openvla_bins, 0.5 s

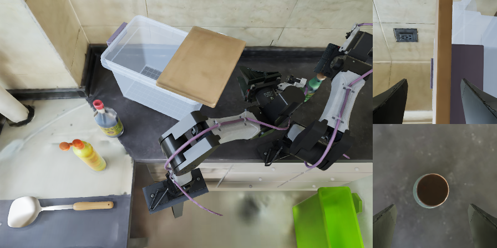R 523 -196 875, 34 -33 88, 89 42 -19, 66. L 183 -162 769, -24 -85 47, 6 47 88, 49. Camera 895, 2 -44 -90

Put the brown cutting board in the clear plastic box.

128 128 128 128 128 128 192 127 130 133 127 125 130 142
